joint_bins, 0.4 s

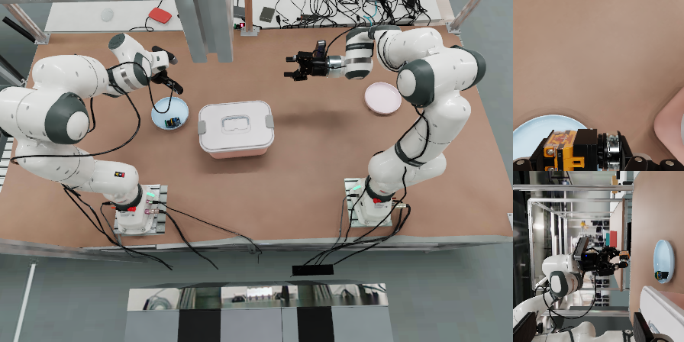R joints 6 12 9 -133 102 101 -57, 475 -144 302, 2 100 0, -1 0 -100, 89. L joints -7 -6 -11 -145 -31 149 43, 468 340 191, 14 -30 -94, -61 -78 15, 65. Camera -319 6 1259, 33 -1 -94, -4 -100 0

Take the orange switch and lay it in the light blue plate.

128 128 128 128 128 128 128 255 136 146 128 138 185 118 69 73
